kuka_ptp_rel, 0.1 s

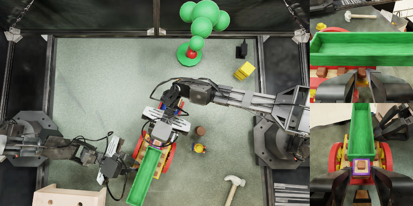R joints -20 22 9 52 70 -111, -6 -11 119, -71 27 -65, 36 93 0, 31. L joints -8 0 56 24 -26 -14, -89 63 103, -30 -82 -49, -94 34 -1, 11. Camera 14 -3 861, 15 1 -99, 1 -100 0

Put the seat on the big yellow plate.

R: PTP_REL {A1 0.01, A2 0.29, A3 -0.19, A4 -0.05, A5 0.03, A6 0.05}
R: GRIP(0.0)
L: PTP_REL {A1 0.05, A2 0.02, A3 -0.10, A4 0.14, A5 0.00, A6 -0.01}
L: GRIP(0.0)
